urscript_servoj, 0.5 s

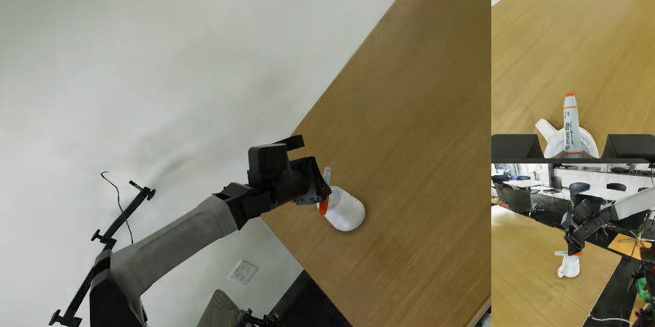R joints -6 130 100 -18 -14 -14, 560 -26 117, 66 18 -73, 24 -97 -1, 18. Camera 372 -399 547, 28 84 -46, 46 -54 -71
servoj([-0.1001, 2.2656, 1.7370, -0.3153, -0.2414, -0.2505])
rq_move(193)

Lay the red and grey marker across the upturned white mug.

servoj([-0.1003, 2.2587, 1.6759, -0.2615, -0.2241, -0.2286])
rq_move(255)
